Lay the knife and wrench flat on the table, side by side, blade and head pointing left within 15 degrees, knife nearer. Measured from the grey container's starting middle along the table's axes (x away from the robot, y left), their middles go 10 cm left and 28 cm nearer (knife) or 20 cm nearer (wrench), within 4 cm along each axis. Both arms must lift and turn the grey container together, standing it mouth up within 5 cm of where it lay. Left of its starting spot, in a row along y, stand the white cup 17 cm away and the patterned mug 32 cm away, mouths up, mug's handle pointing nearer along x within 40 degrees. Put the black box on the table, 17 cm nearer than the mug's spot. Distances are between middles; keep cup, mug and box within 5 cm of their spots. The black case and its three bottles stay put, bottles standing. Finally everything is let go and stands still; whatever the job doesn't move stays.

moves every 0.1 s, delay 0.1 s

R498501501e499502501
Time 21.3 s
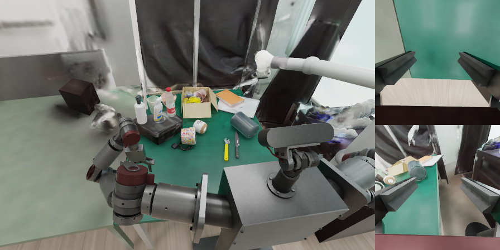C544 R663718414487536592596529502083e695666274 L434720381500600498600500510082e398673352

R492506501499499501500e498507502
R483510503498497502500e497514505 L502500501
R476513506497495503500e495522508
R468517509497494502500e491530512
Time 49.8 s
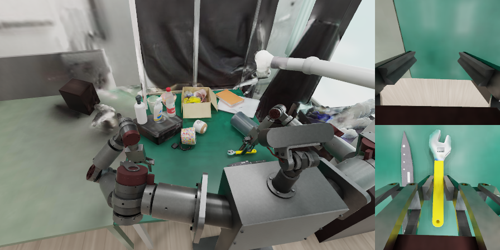C544 R588751436466594498491499600021e667684401 L434720381500600498600500510082e398673352

R500506498500501500540
R500502499500501500540
R500500500500500500539
R500500500500500500520
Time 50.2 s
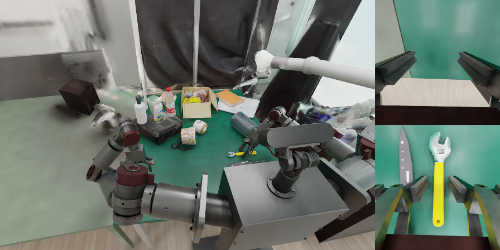C544 R588753435466594497491499600053e666686399 L434720381500600498600500510082e398673352

R500500500500500500506
hold
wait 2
R500494500
R500488500
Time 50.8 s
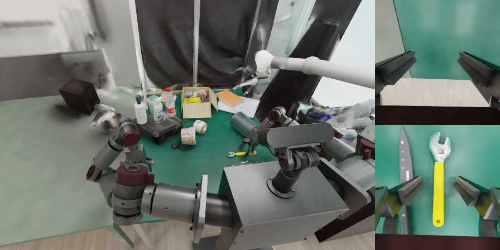C544 R588753435466594497491500600065e666686399 L434720381500600498600500510082e398673352

R500487500
R500486501e493501499
R500485501500500500517e491502498
R498485499500500501517
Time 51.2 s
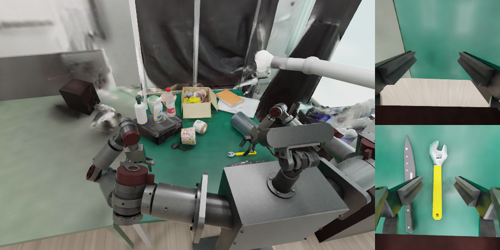C544 R588746436465594498492499600068e665685400 L434720381500600498600500510082e398673352

R499492499500500500512
R500498500
hold
hold
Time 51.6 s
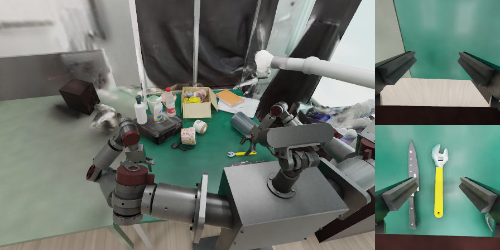C544 R588744435465594497491500600081e664685400 L434720381500600498600500510082e398673352

hold
R499499502e500500500
R497495506501502502500e499500500
R494490510501505504500e499501499
R491486516501507505500e497500500
R490483520501508506500e496499500
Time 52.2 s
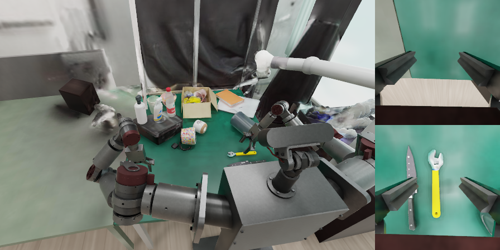C544 R586741438462593500496498600081e663684400 L434720381500600498600500510082e398673352

R490478525500511508500e495500499
R491475530500513510500e495500499
R492473533500514511500e495500498
R496472535499516512500e495499499
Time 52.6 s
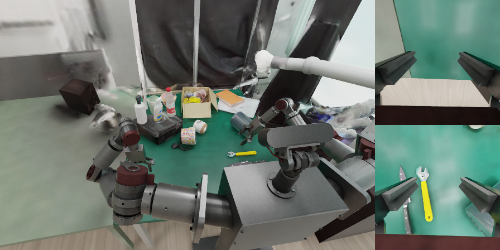C544 R583731450451587508513498599081e661684400 L434720381500600498600500510082e398673352

R499472537498517512500e495499499
R504472539497518513500e494498499
R508472540496519513500e495498499
R513476539494519513500e496497500
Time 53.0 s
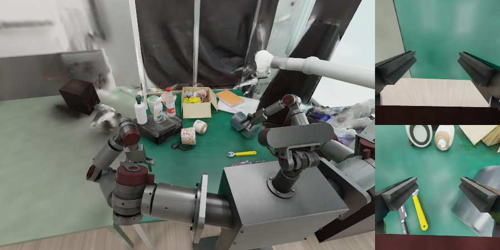C544 R584719466440577520538506592081e659684399 L434720381500600498600500510082e398673352

R518478539493520514500e496498499
R522482537493520515500e497499498
R525488535491520515500e498499498
R528494532489520514500e499498499
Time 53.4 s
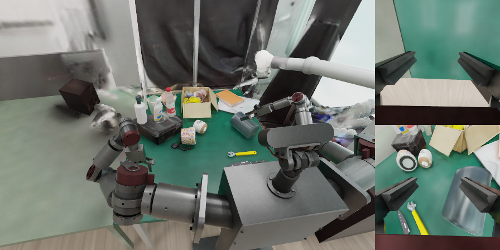C544 R592710483432566532560525576081e658683399 L434720381500600498600500510082e398673352

R530499528489519514500e499498499
R531504524489518514500e500500498
R530510520488517514500e501499499
R528514516487516513500e502499499
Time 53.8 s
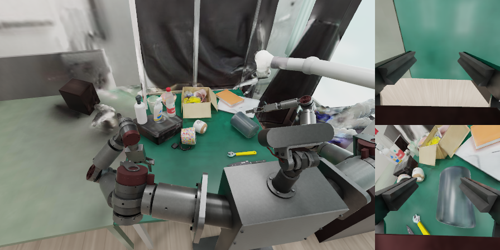C544 R605709494429557542570550552081e658682399 L434720381500600498600500510082e398673352

R526517513487515513500e502499499
R524519509487514513500e503500499
R520520506487512512500e503501499
R517521503488511511500e503501499
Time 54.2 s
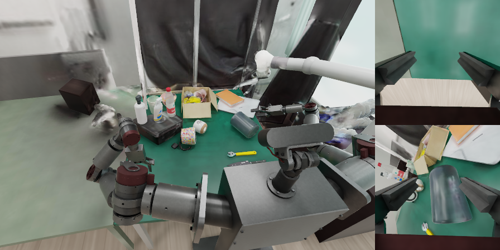C544 R616716499428551547566571525081e659682398 L434720381500600498600500510082e398673352

R515521501489510511500e502502498
R512521499490509510500e503502498
R509519498491508509500e503502498
R507517497492506507500e503502499
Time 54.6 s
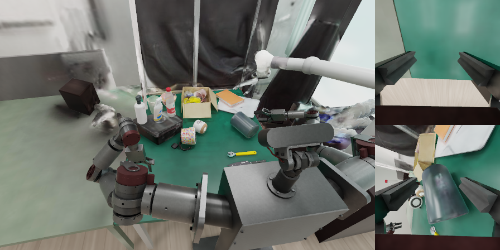C544 R622725500427547550556583504081e660682398 L434720381500600498600500510082e398673352

R505515497493505507500e504501500
R504511498495504505500e503501500
R502508498496502504500e502501500
R501505498498501502500e502500500
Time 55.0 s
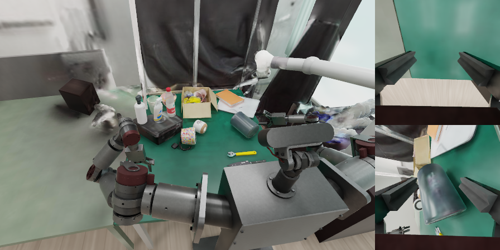C544 R624730499426545550548587493081e661683397 L434720381500600498600500510082e398673352

Re499501499
hold
hold
hold
